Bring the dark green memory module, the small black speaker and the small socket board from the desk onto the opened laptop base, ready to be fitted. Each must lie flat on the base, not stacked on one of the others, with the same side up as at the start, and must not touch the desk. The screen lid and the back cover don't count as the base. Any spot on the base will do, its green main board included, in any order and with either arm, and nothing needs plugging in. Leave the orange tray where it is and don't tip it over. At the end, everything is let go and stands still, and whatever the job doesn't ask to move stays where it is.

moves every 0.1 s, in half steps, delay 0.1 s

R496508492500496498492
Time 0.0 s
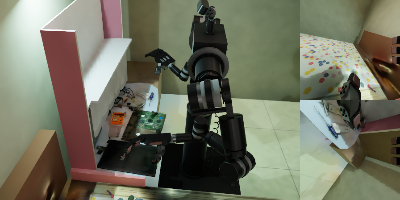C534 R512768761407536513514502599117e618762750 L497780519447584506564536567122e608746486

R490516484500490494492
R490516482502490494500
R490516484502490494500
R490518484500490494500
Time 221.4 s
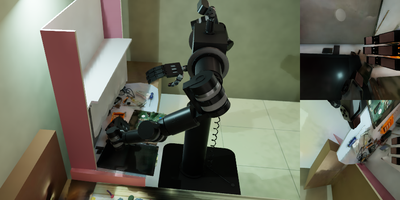C534 R530792745460567438412491547117e655728788 L440829620527590534569507428053e509743536

hold
hold
hold
L500494500
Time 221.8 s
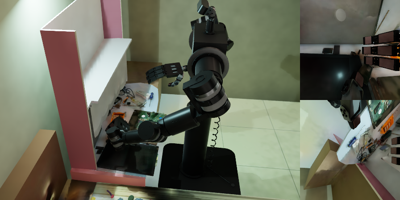C534 R530792745460567438412491547117e655728788 L441829620527590534569506428048e509743535

L500488500
L500482500
L500478500
L500486500
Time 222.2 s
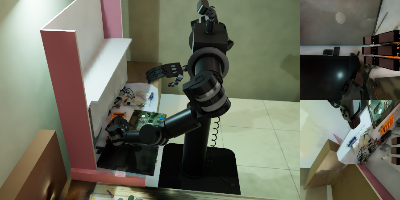C534 R530792745460567438412491547117e655728788 L441825620528590534569506428048e510745531

hold
hold
hold
L502498492496498498515
L502494486492496496515
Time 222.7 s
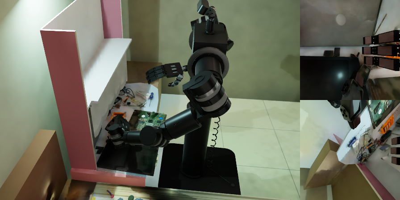C534 R530792745460567438412491547117e655728788 L441824619528590534569506428053e511746529

L502494484492496496500
L502496486492496496500
L502496488494498498515
L502494488494498498514
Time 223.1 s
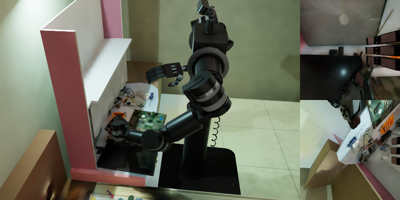C534 R530792745460567438412491547117e655728788 L441823616530591529572499430067e513747523

L502496488494496498500
L502496490496498498500
L502498492496498498500
L500498492496498500500
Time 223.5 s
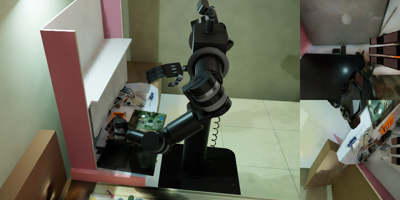C534 R530792745460567438412491547117e655728788 L442823614532591526573494432075e513748519

L502498494496500498500
L500498496496498498515
L500496496498498500515
L502498494498500500500
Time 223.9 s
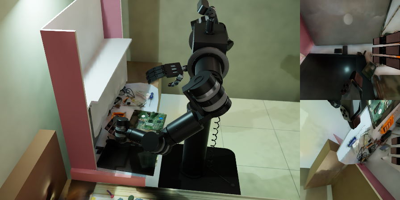C534 R530792745460567438412491547117e655728788 L442822613532591524574492433088e513748518

L500498494498498498500
L500498496
L500498496498500500500
L500498496496500498500
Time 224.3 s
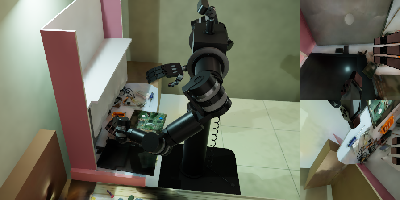C534 R530792745460567438412491547117e655728788 L442822612533591523574490434088e513748517

L500498496
L500498496498498500500
L502498496
L502498496498500498500
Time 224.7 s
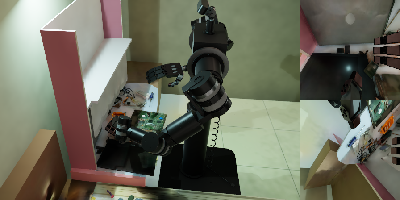C534 R530792745460567438412491547117e655728788 L442821611534592522575488435088e513748516

L500498496496498498500
L500498496
L500498496
hold
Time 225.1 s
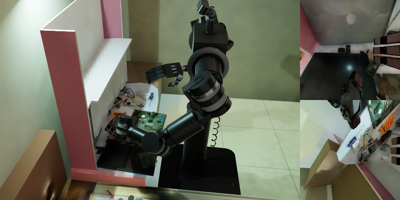C534 R530792745460567438412491547117e655728788 L442821610534592520575486436088e513748515

Le506504508
Le506504508
hold
hold
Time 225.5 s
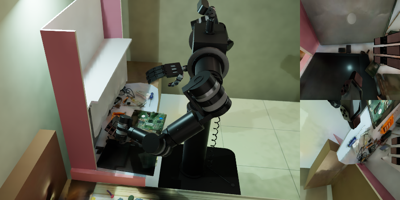C534 R530792745460567438412491547117e655728788 L442821610534592520575486436088e514748515

hold
hold
hold
hold
